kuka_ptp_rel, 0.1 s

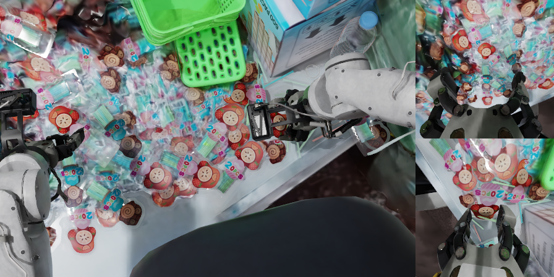R joints -14 -39 -22 -85 -43 -29 23, 376 -206 59, 5 38 -92, 99 -11 1, 58. L joints 82 -78 -84 -106 76 -1 -70, 454 246 166, 55 -9 -83, -15 -99 0, 120. Camera 181 8 1123, 19 -5 -98, -27 -96 0

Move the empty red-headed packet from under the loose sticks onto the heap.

R: PTP_REL {A1 -0.89, A2 -1.21, A3 1.76, A4 0.00, A5 0.83, A6 0.74, A7 2.44}
R: GRIP(53.8)
